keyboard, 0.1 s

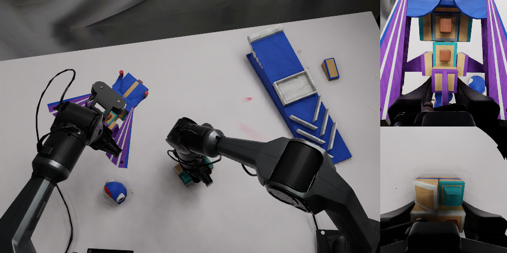R -72 823 249, 0 100 0, 58 0 -82, 63. L -292 630 286, -26 91 33, 73 41 -55, 31. Camera 843, -9 91 41, 99 10 0

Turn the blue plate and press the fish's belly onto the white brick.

R> d1 z17 L> x31
